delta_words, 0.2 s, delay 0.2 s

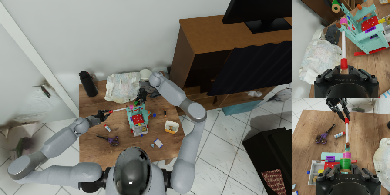R -58 1130 629, -48 86 -14, -27 0 96, 30. L -263 1182 581, 45 61 65, 21 63 -75, 19. Camera 1403, 1 86 52, 100 -2 0

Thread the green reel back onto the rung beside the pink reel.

R left 2 down 2 away 7 tipaway 0 close 30 L close 19
